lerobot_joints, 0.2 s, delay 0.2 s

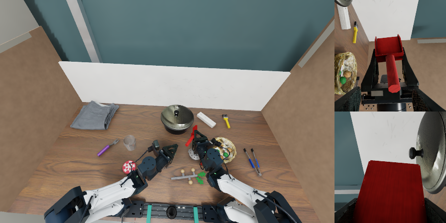R joints 29 68 18 48 13 91, 334 -107 234, 96 28 -3, -3 -1 -100, 55. L joints -49 59 16 41 -6 -86, 242 5 239, 74 -67 -4, -2 -8 100, 46. Camera -84 45 882, 67 1 -74, 5 -100 2
{"right_j1.pos": 29.1, "right_j2.pos": 67.6, "right_j3.pos": 17.9, "right_j4.pos": 48.1, "right_j5.pos": 12.5, "right_j6.pos": 90.6, "right_grip.pos": 60, "left_j1.pos": -49.4, "left_j2.pos": 58.8, "left_j3.pos": 15.9, "left_j4.pos": 40.8, "left_j5.pos": -6.3, "left_j6.pos": -86.3, "left_grip.pos": 51}

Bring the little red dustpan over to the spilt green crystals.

{"right_j1.pos": 29.5, "right_j2.pos": 69.1, "right_j3.pos": 19.3, "right_j4.pos": 48.2, "right_j5.pos": 13.4, "right_j6.pos": 90.1, "right_grip.pos": 46, "left_j1.pos": -54.8, "left_j2.pos": 65.8, "left_j3.pos": 18.0, "left_j4.pos": 46.6, "left_j5.pos": -15.0, "left_j6.pos": -89.5, "left_grip.pos": 51}
